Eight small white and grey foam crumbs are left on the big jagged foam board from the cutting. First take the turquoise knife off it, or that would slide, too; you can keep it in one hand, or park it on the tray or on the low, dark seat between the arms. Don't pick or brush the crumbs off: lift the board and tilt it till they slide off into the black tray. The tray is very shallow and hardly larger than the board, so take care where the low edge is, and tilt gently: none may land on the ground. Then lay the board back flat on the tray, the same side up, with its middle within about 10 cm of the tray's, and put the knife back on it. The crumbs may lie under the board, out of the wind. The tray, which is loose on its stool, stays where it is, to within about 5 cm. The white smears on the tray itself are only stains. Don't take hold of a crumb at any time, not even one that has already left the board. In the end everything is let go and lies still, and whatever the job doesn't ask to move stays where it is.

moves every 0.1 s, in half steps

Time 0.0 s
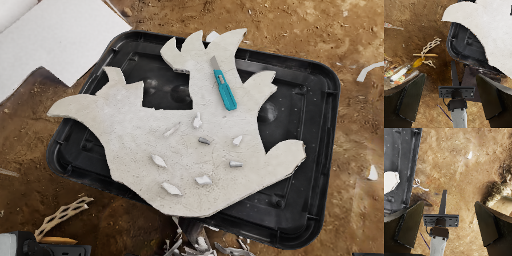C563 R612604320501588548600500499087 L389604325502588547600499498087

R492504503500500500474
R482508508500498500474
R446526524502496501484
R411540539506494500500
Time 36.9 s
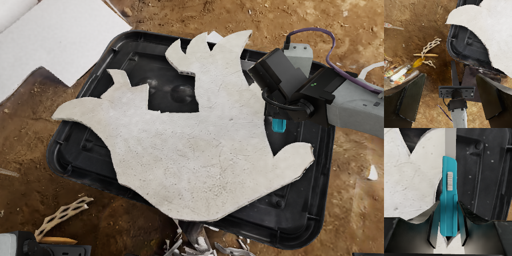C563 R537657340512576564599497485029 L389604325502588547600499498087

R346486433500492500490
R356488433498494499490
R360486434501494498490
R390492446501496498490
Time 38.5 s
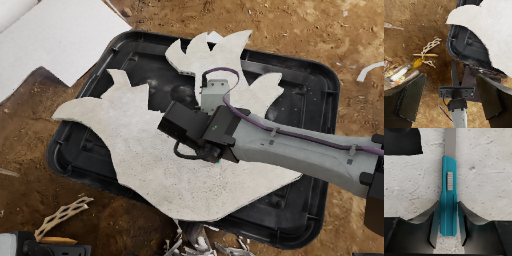C563 R501665325506576564600496495029 L389604325502588547600499498087

hold
hold
R501500496
R501500496
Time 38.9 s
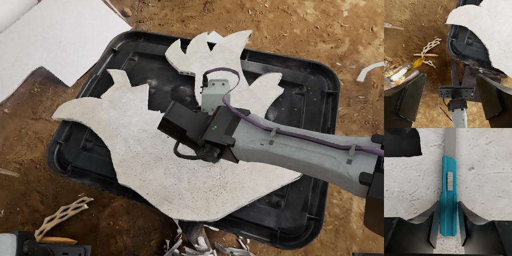C563 R501664326506576565600497494029 L389604325502588547600499498087

R500498496
R499498497500498500532
R499498497500498500532
R499498497500498500528
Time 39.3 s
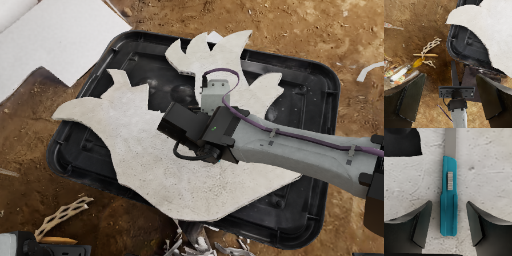C563 R501664326506576565600497494059 L389604325502588547600499498087

hold
R501490498
R501482498
R501444498
R501404498
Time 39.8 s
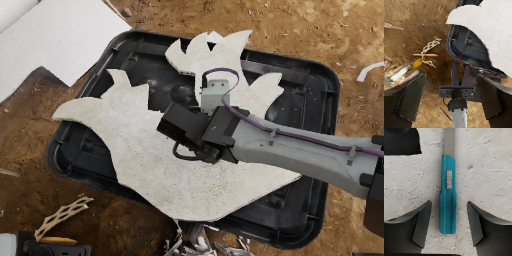C563 R501662325507576565600496494060 L389604325502588547600499498087

R518370487
R541362471
R579386444
R594390433
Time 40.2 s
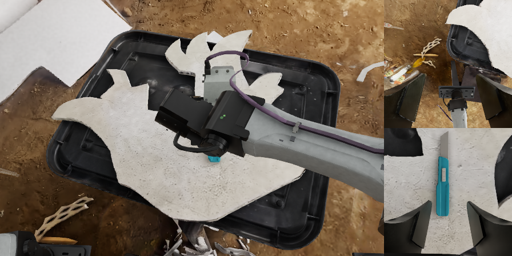C563 R505648321507576564600494495060 L389604325502588547600499498087

R581416443
R557446462
R530472483
R519486490
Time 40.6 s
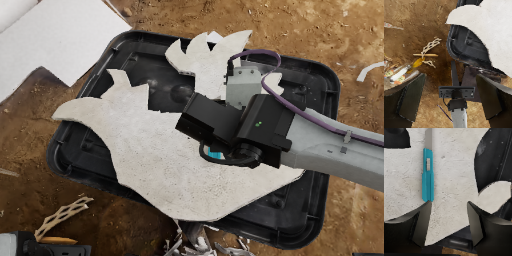C563 R513642315507576564600494496060 L389604325502588547600499498087

R510480495
R508476497502502507500
R508476497502502507500
R508476497502502505500
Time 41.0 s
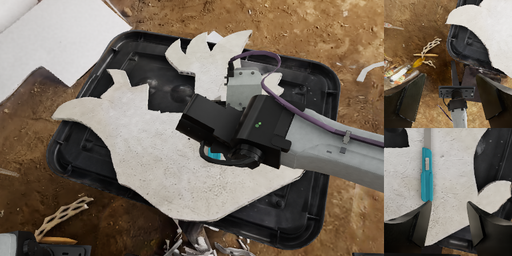C563 R513642315507576564600494495060 L389604325502588547600499498087

R508476497
R506480496
R505488498
R503496499
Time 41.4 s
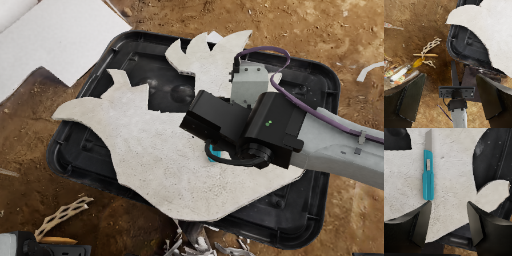C563 R514639315506576565600497494060 L389604325502588547600499498087

hold
hold
hold
hold
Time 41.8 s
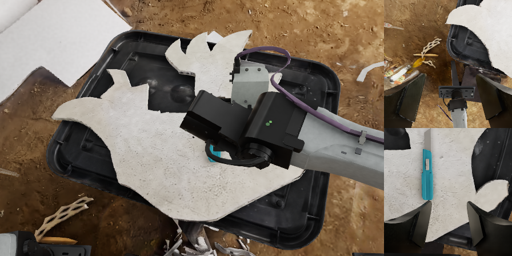C563 R515639315506576565600497494060 L389604325502588547600499498087

hold
hold
hold
hold
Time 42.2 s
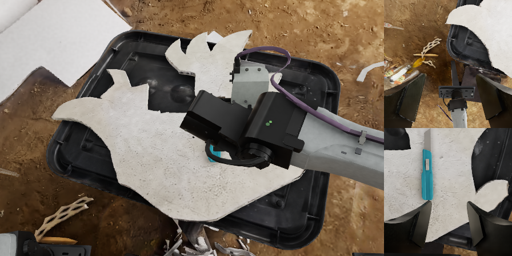C563 R515639315506576565600496494060 L389604325502588547600499498087

hold
hold
hold
hold
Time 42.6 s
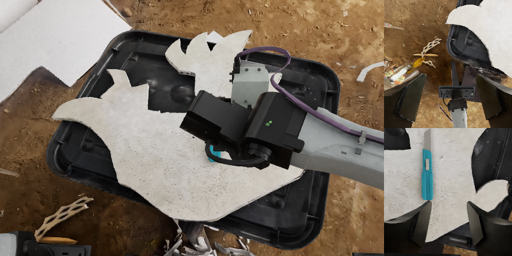C563 R515639315506576565600496494060 L389604325502588547600499498087

hold
hold
hold
hold
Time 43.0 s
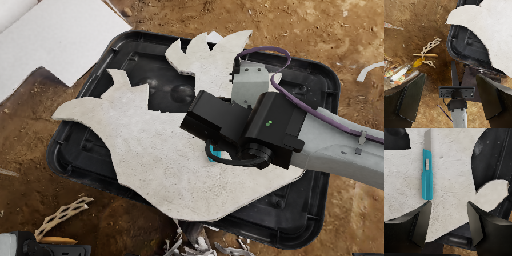C563 R515639315506576565600496494060 L389604325502588547600499498087

done
